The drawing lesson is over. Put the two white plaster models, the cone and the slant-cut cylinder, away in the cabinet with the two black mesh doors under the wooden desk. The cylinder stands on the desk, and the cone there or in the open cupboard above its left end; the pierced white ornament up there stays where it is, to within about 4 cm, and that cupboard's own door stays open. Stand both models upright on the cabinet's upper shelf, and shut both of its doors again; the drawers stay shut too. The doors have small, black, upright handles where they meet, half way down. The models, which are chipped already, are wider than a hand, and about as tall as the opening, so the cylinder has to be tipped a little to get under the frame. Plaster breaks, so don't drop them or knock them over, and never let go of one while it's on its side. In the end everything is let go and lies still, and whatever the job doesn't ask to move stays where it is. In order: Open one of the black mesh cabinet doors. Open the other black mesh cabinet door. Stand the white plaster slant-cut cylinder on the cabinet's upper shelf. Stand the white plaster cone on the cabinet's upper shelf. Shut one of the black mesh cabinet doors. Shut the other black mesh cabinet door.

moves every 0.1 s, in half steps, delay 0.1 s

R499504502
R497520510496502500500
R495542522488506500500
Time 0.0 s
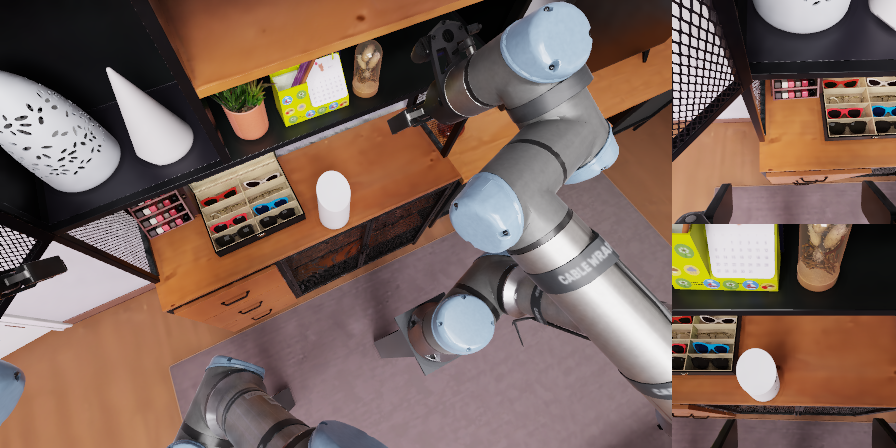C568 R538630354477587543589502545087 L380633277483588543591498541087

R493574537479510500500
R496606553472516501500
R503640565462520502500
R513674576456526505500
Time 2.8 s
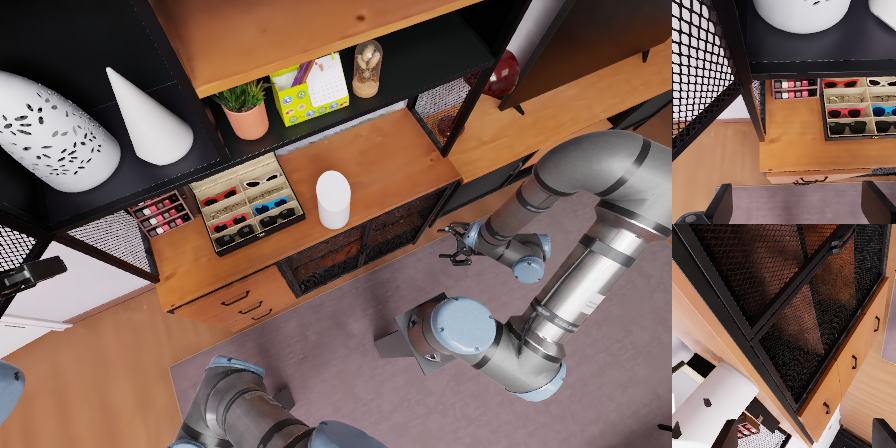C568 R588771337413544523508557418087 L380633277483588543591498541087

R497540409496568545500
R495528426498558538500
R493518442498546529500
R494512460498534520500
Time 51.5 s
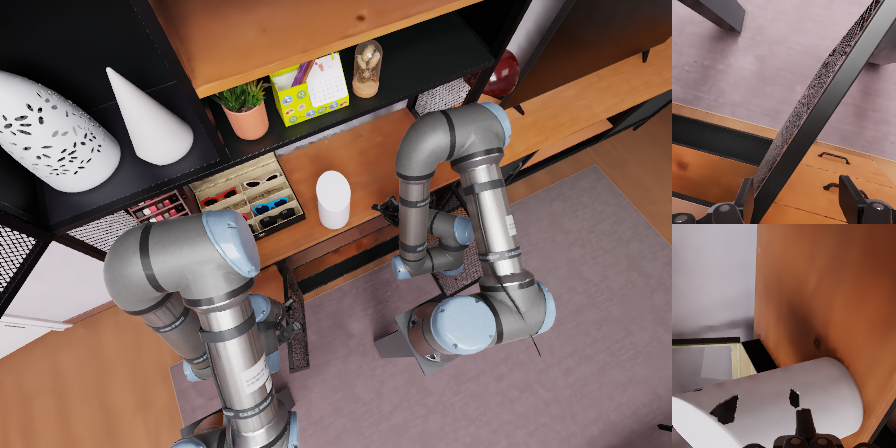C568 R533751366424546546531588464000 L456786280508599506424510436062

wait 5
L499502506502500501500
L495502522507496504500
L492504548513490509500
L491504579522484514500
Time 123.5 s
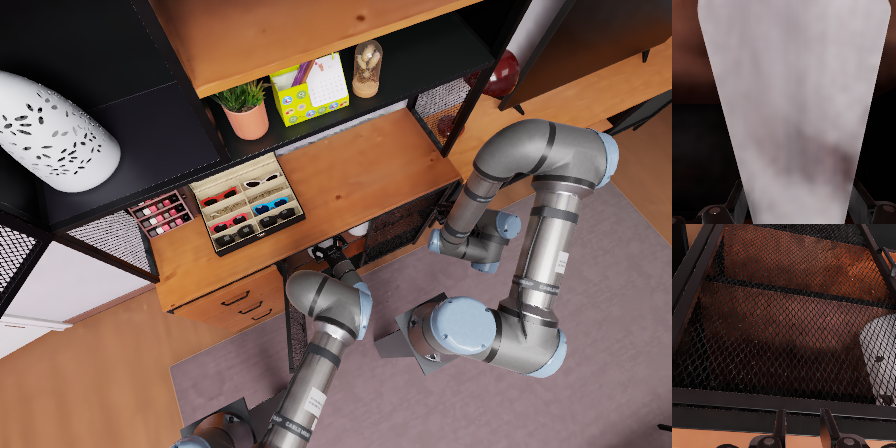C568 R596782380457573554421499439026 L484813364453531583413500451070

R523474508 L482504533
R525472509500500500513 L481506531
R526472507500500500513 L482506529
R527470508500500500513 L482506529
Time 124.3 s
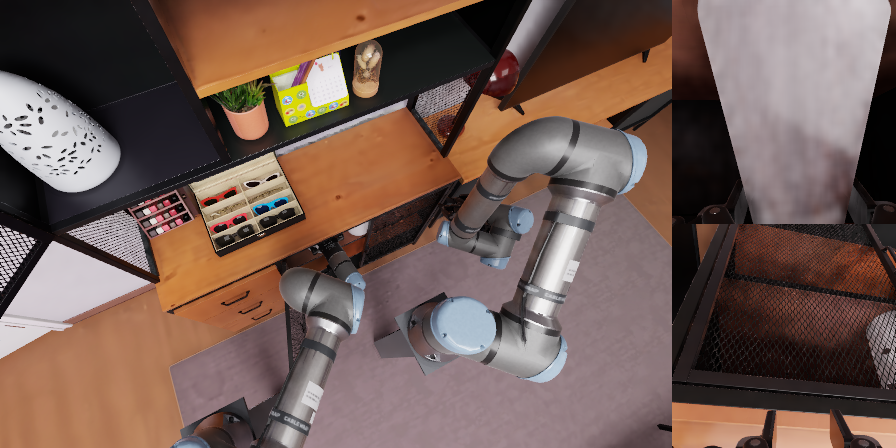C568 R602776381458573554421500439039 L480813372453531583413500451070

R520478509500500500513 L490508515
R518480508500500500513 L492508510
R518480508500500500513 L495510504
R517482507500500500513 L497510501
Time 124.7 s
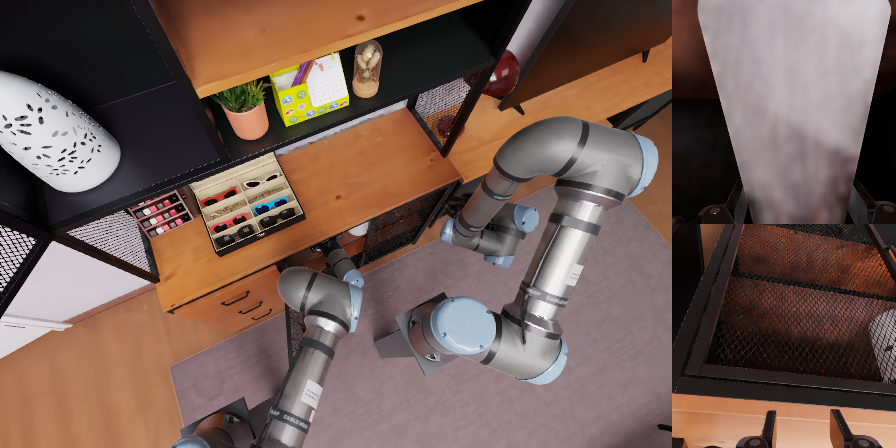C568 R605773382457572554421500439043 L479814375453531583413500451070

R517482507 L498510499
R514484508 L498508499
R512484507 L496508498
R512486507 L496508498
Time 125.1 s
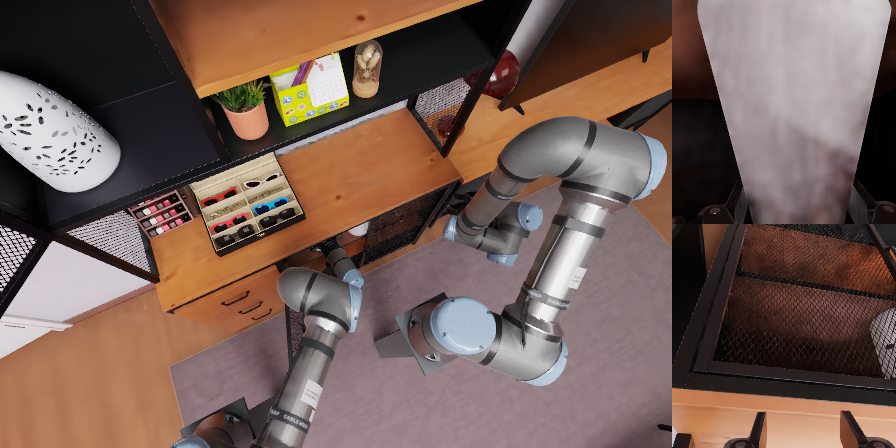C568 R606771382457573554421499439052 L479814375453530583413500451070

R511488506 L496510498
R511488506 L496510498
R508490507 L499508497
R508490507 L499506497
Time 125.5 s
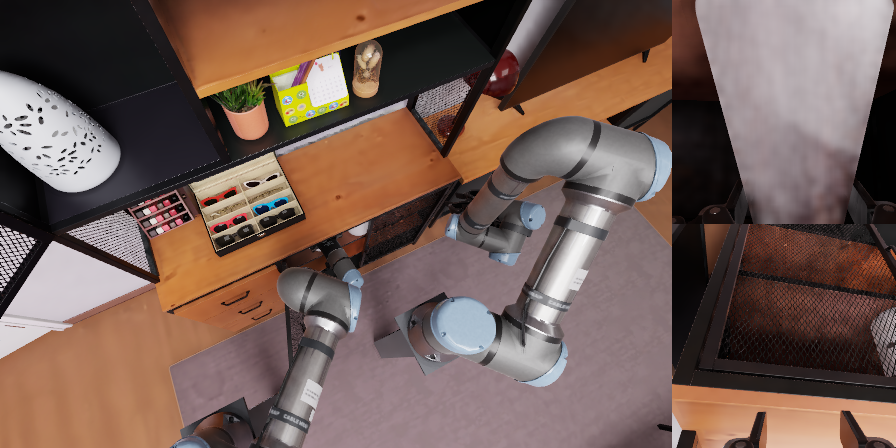C568 R607770382457573554421499439052 L479814375453531583413500451070

R508490507 L499504497
R508490507 L500504500
R508490507
R508490507
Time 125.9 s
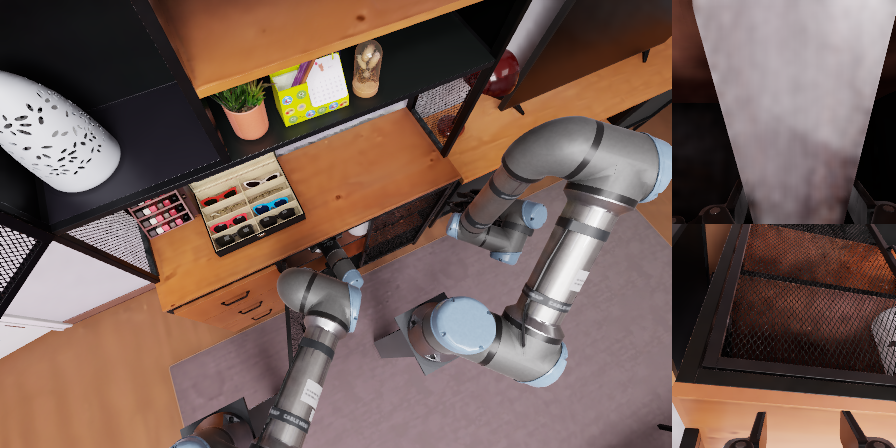C568 R608770383457573554421499439052 L479815375453531583413500451070

R508490507 L500502500
R507490504
R507490504
R507490504
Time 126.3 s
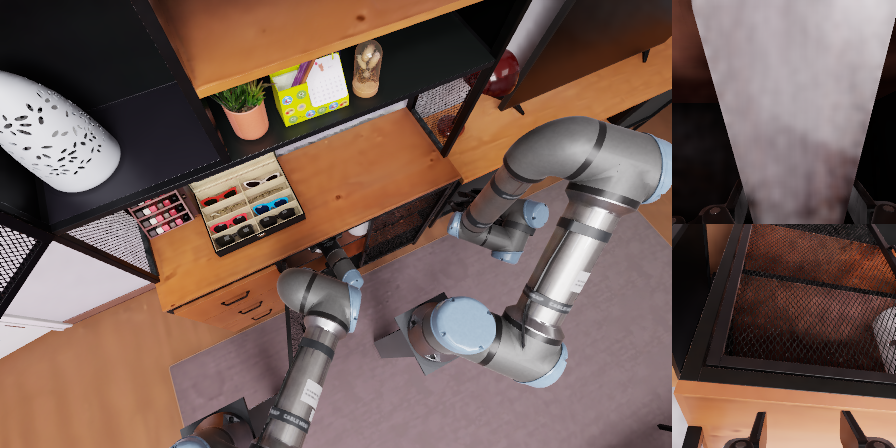C568 R609769383457573554421499439052 L479815375453531583413500451070

R506492506
R506492506
R504494505
R504496505
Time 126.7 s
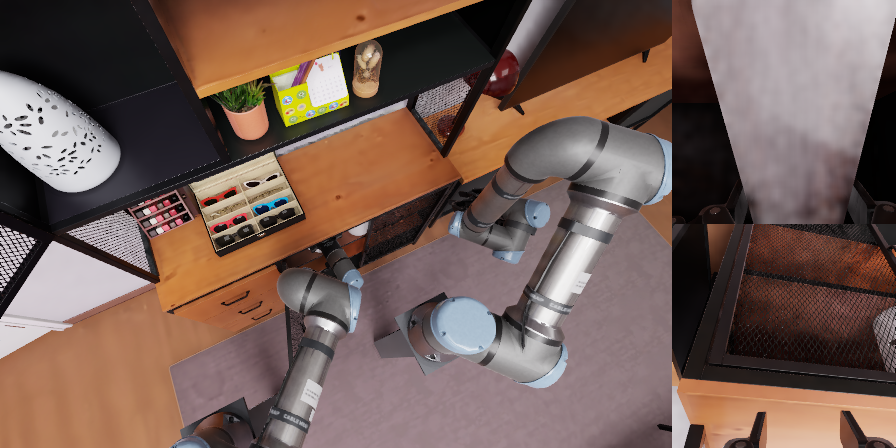C568 R610768383457573554421499439052 L479815375453531583413500451070

R503496504
R503496504
R501496503
R501496503
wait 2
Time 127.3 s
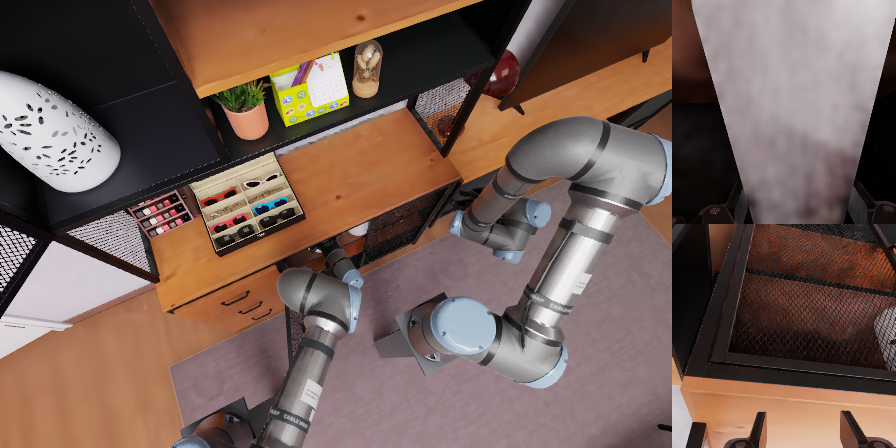C568 R610768383457572554421500439052 L479815375453531583413500451070

hold
hold
hold
L500502500500498500518
L500502500500498500518
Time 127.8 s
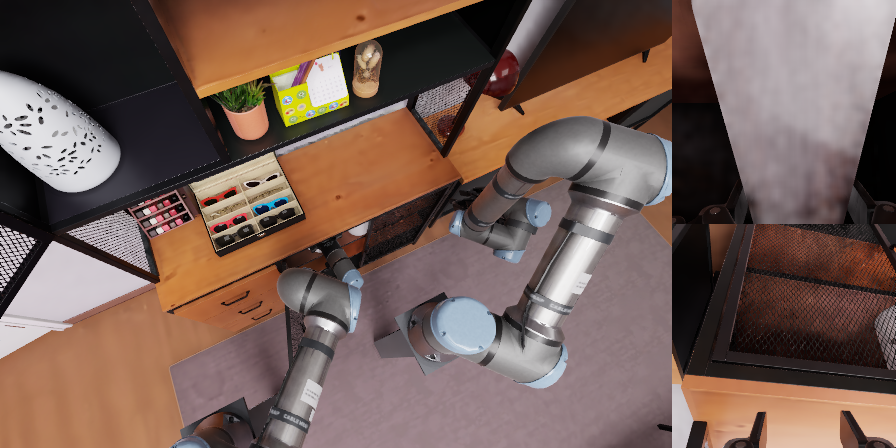C568 R610767384458572554421500439052 L479815375453531583413500450070

L500502500500498500518
L501502498500500500518
L501502498500500500518
hold
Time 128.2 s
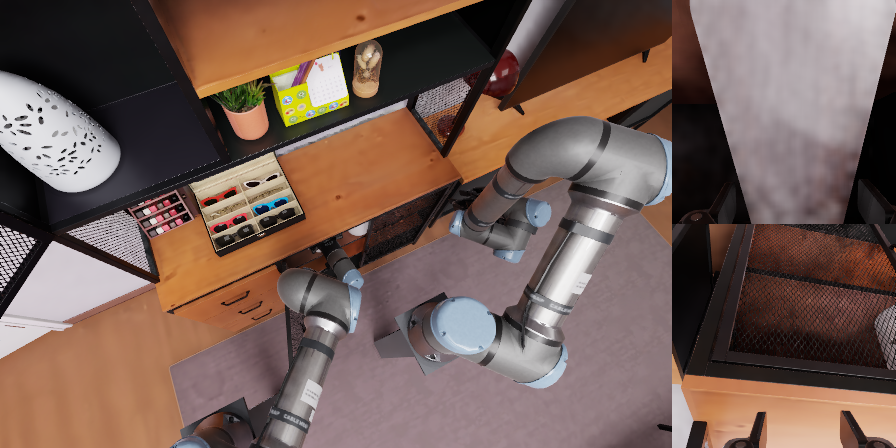C568 R610767384457572554421500439052 L479816375452531582413500450085

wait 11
L505498491
L511494481
L516492470
L521486466
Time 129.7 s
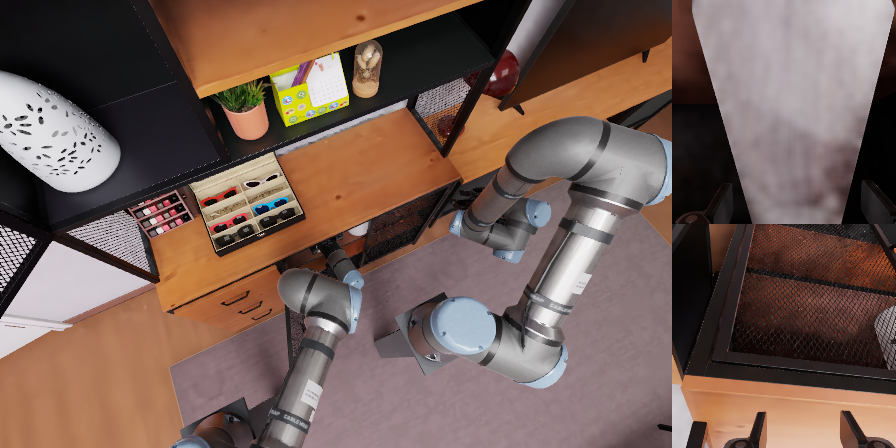C568 R610767384457572554421500439052 L479816374452531582413500450087

L523484462
L524484461
L525484459
L521486466
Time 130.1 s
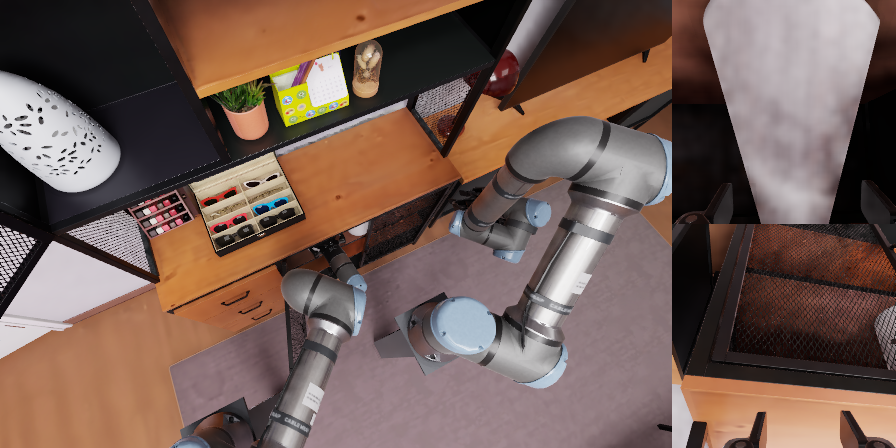C568 R610767384457572554421500439052 L482814369452531582413500450087

L521486466
L522486464
L523486462
L524484461
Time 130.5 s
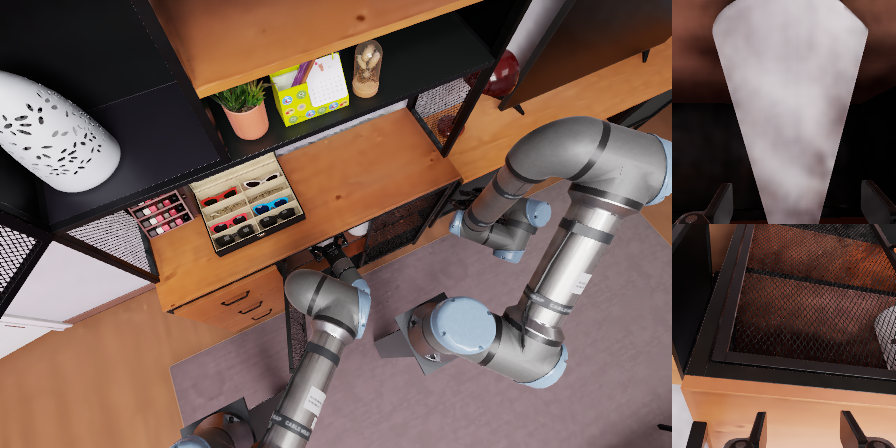C568 R610767384457572554421500439052 L484813365452531582413500450087

L524484461
L525484459
L525484459
L521486466
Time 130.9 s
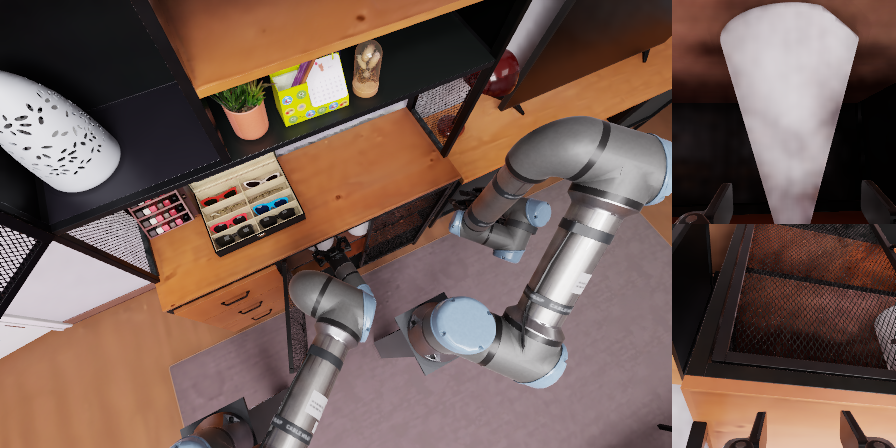C568 R610767384457572554421500439052 L487811360452531582413500450087

L518460442485506499500
L516436417470510500500
L506418394458518497500
L497408377451524494500
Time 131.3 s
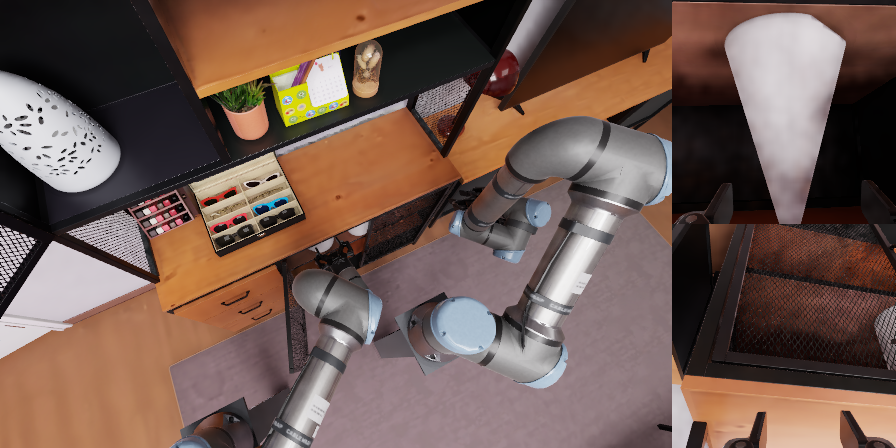C568 R610767384457572554421500439052 L489808354454535582412497452087

L488424389456520492478
L482440408464516491478
L478458428473512492478
L477468442479508493490
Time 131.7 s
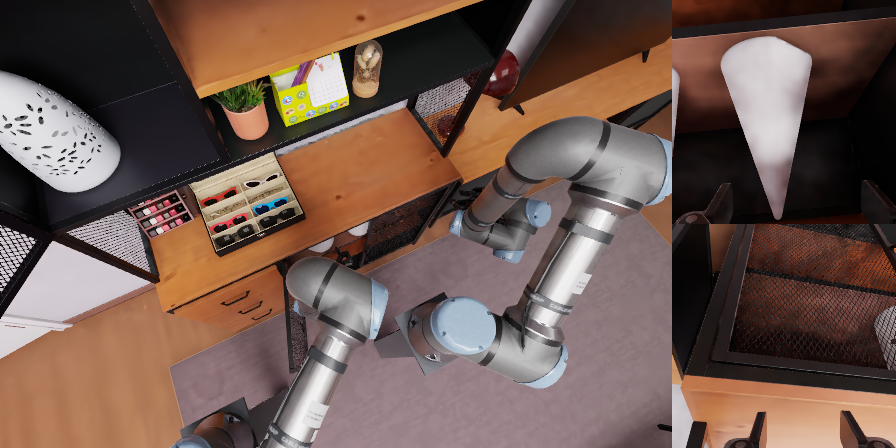C568 R610767384457572554421500439052 L489798341462551577409492460083

L477476451482506492487
L478478456484506491500
L477478458484504491500
L481482464488504493500
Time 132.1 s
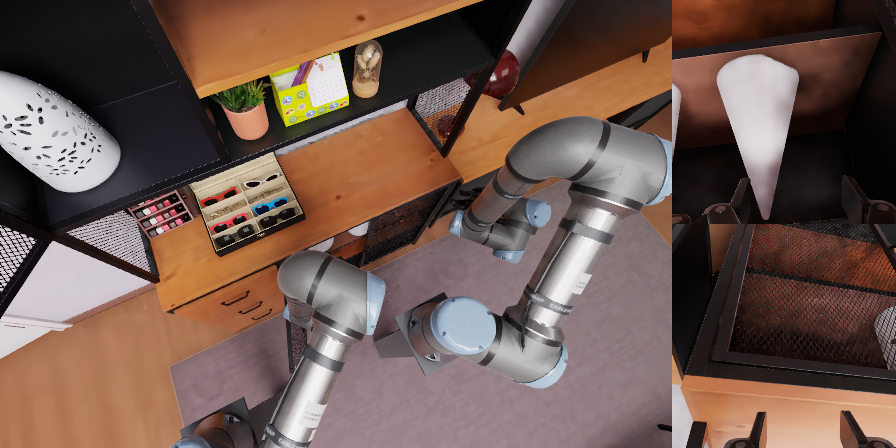C568 R610767384457572554421500439052 L486795334466558574407491464065

L480484466488502493473
L478484465488502493473
L476484464485502494473
L475484463485502494490
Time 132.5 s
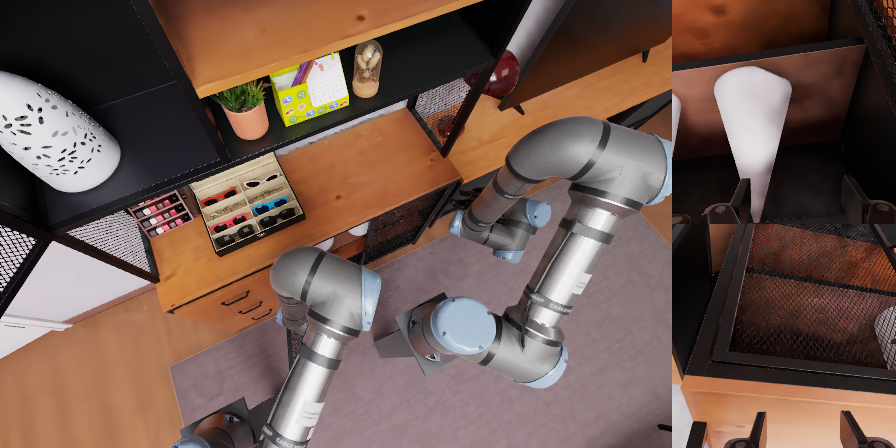C568 R610767384457572554421500439052 L483794330469563571406492466061

L473484462483500493482
L473486462483500493500
L471486461483500493500
L478488470488500493500
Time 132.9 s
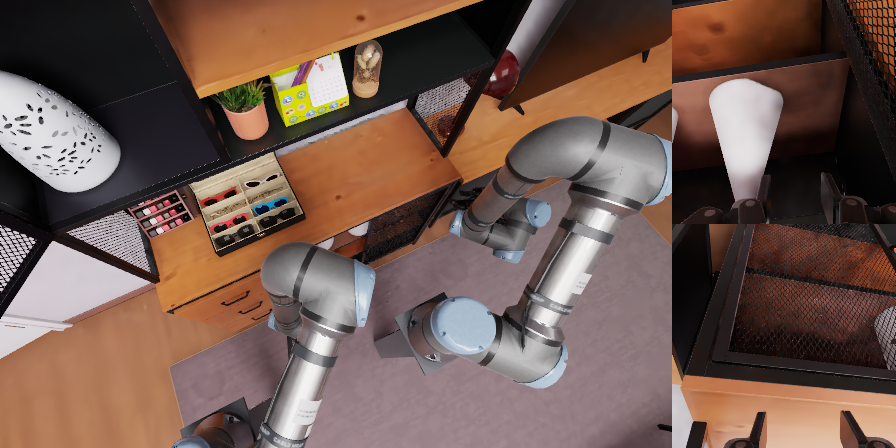C568 R610767384457572554421500439052 L480792325471569567406492466038

L478490470488500493475
L476490469488502493475
L475488466486502492475
L472488464485502494490
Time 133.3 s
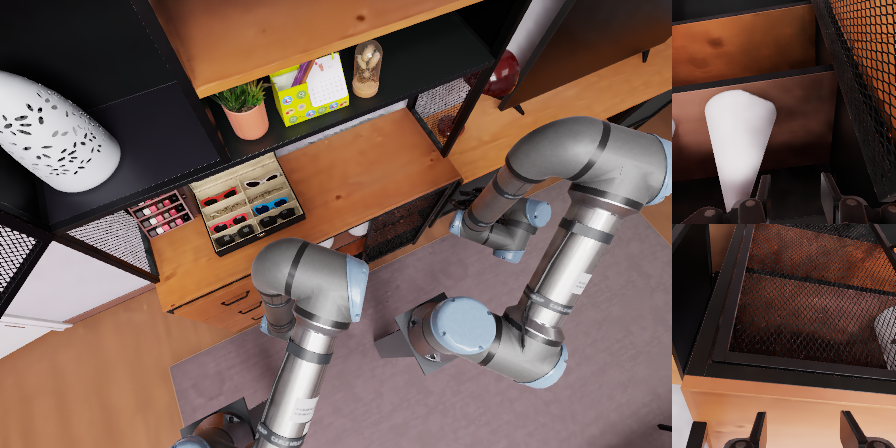C568 R610767384457572554421500439052 L477791321473573563406493467034

L473486462485502494484
L471486461485502494500
L471488461485502494500
L474490468488502493500
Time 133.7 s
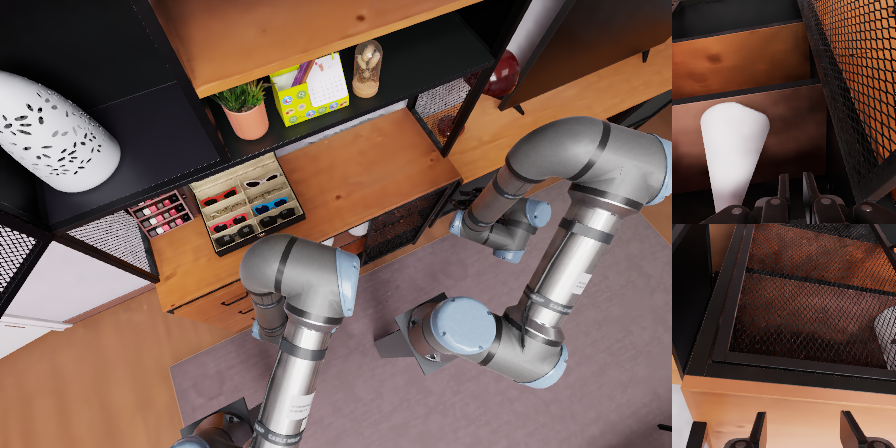C568 R610767384457572554421500439052 L474789317475577558405494468013

L474490468488502493486
L474490468488502493486
L474488465488502493486
L472488464488502493490
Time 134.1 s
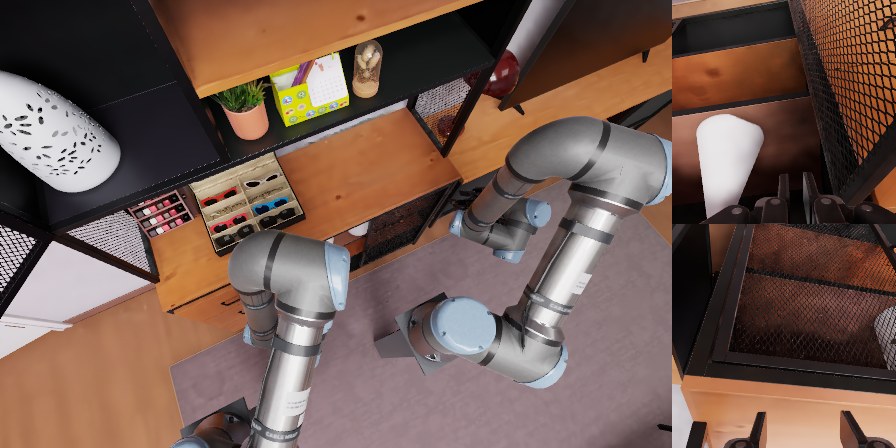C568 R610767384457572554421500439052 L471788313478581554405495469010

L470488463488502493494
L470488463488502493500
L470486463486502492500
L472488464487502495500
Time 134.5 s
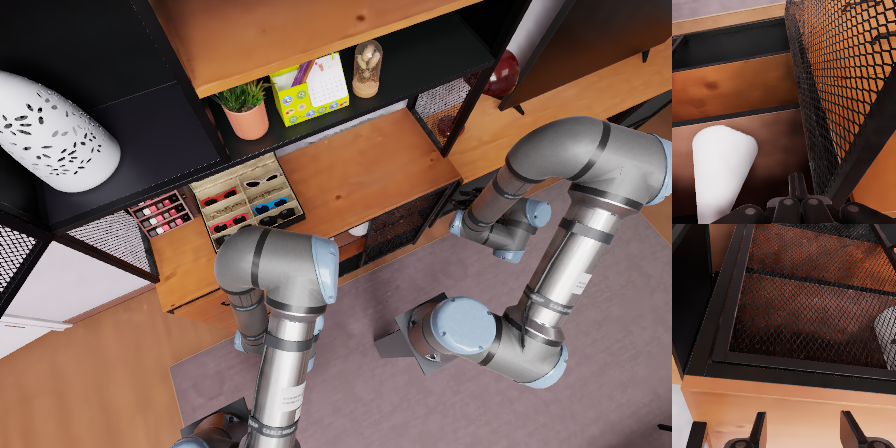C568 R610767384457572554421500439052 L468787309480584550405496470000

L472488464487502495500
L470490463487504495500
L468490462489504494500
L468490462489504494500
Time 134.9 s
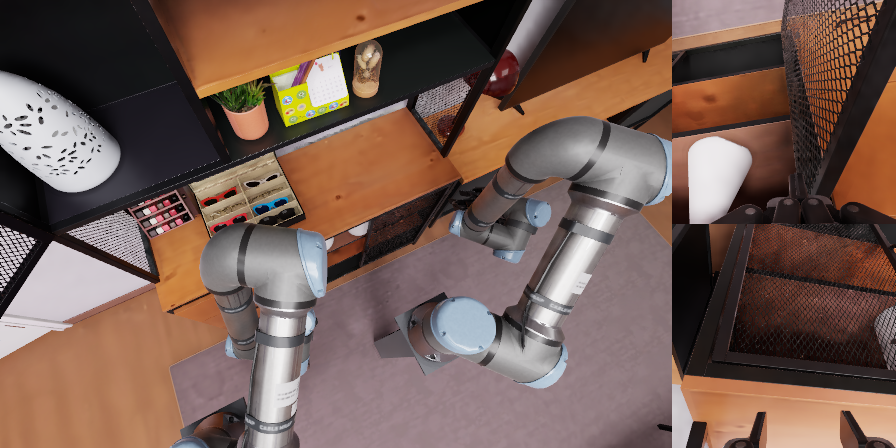C568 R610767384457572554421500439052 L464786304483587545404496471000

L468490462489502494500
L468490462489502494500
L468490462489502494500
L471490466489502494500
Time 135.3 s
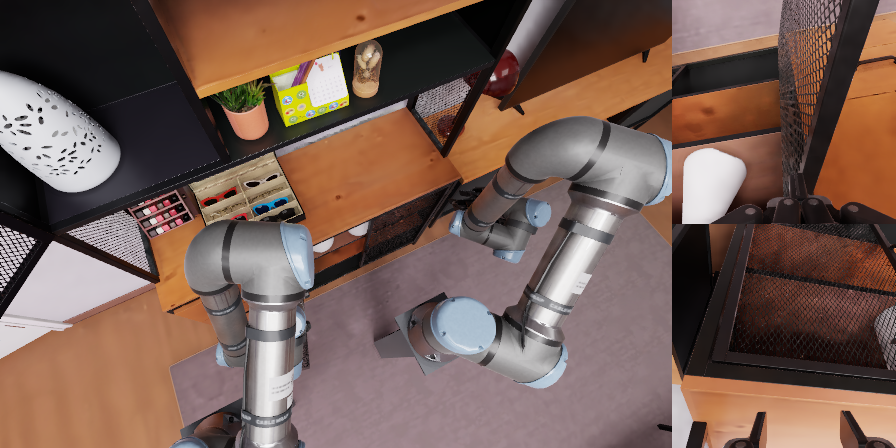C568 R610767384457572554421500439052 L460785300485590541404497472000

L471490466491502495500
L469490465489504494500
L469490465489504494500
L468490462489504494500
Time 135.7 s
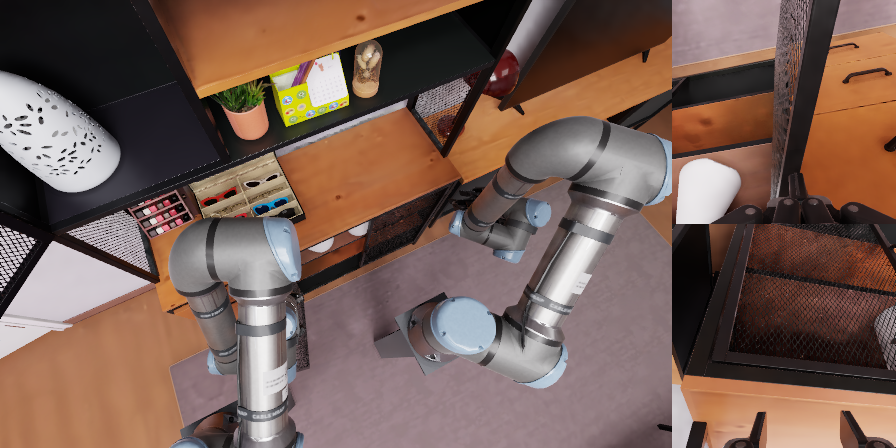C568 R610767384457572554421500439052 L457784295488592538404498473000

L468490462489504494500
L468490462489502494500
L468490462489502494500
L469490465491502495500
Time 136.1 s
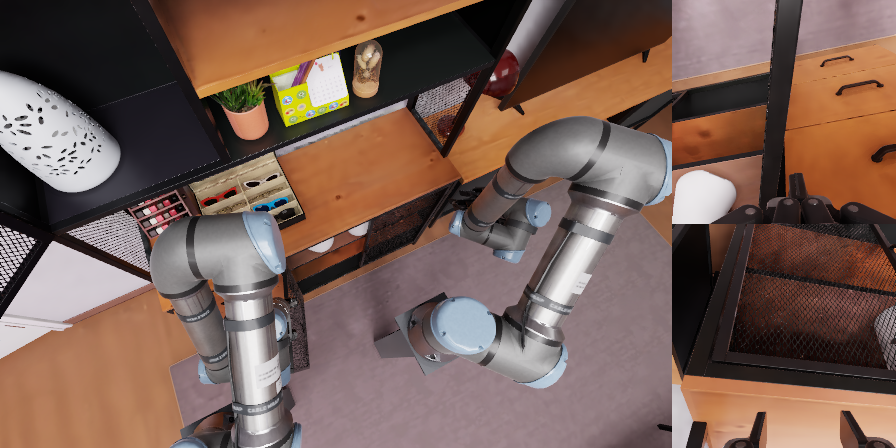C568 R610767384457572554421500439052 L453783291491594533403499475000

L476504473493502496500
L485518482
L490532490
L494542494
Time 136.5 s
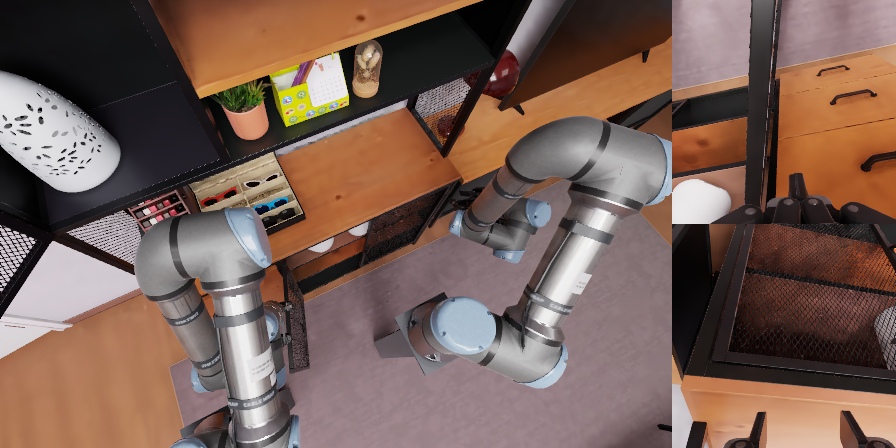C568 R610767384457572554421500439052 L450783287492595531403500476000

L494546499
L496548500
L496550500
L497540501
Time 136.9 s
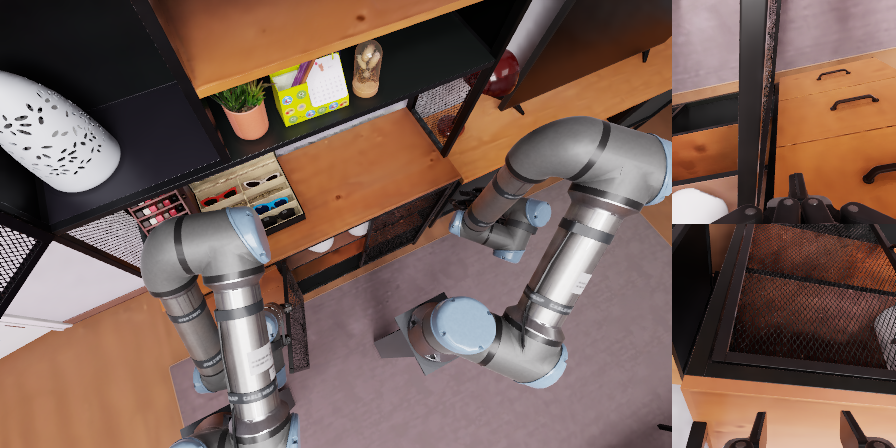C568 R610767384457572554421500439052 L449788287493595530403500476000

L508534502
L520528504504500502500
L530524507
L538522510
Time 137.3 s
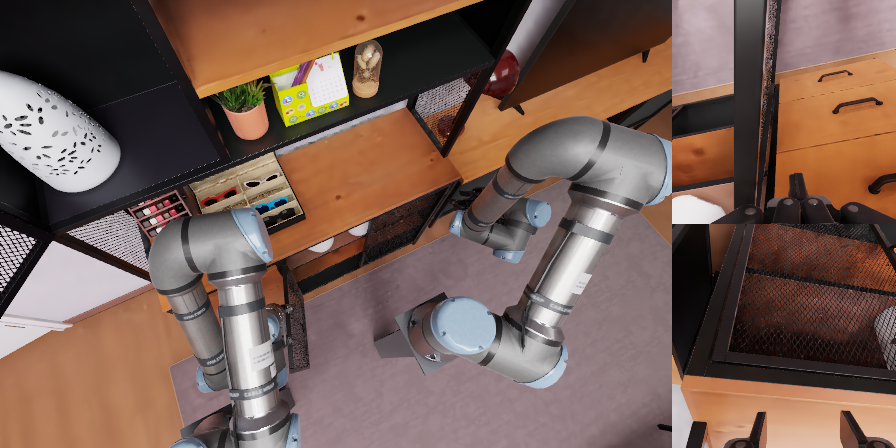C568 R610767384457572554421500439052 L450793287493595530403500476000

L541522509506500501500
L536520509
L539514508
L540508511506500501500
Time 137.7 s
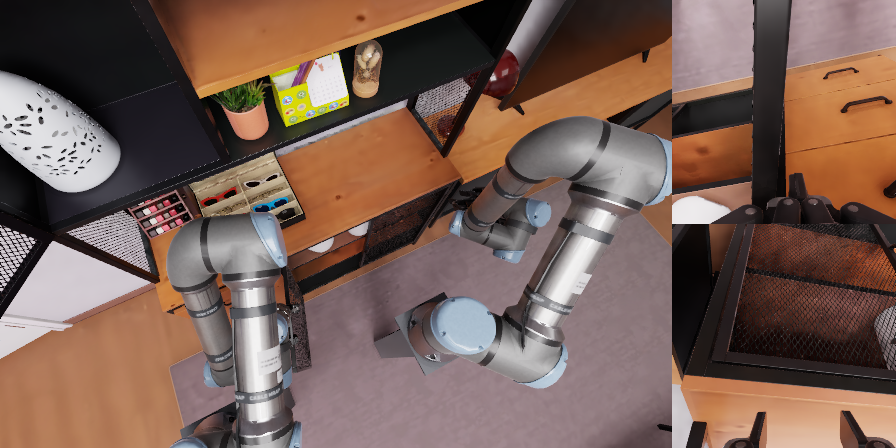C568 R610767384457572554421500439052 L454795288492594532403500476000

L544504511
L546504512506500501500
L548502513
L549500515506500501500
